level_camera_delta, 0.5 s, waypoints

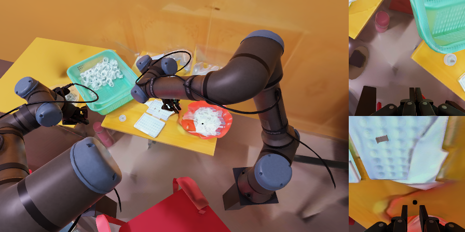R 7 917 589, 47 84 -26, 49 0 87, 21. L -418 839 477, 28 95 12, 87 -30 38, 4. Camera 964, -1 86 52, 100 1 0

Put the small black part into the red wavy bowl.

R531529489500500500499 L500500500500500500501
